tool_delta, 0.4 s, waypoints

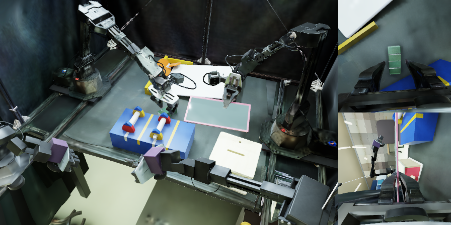R 208 638 713, -47 19 -86, 7 98 18, 3. L -15 759 828, 20 97 16, 68 -3 -73, 62. Camera 800, 0 68 73, 100 0 0

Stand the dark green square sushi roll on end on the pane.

R501500499499500501497 L498497520502499500500
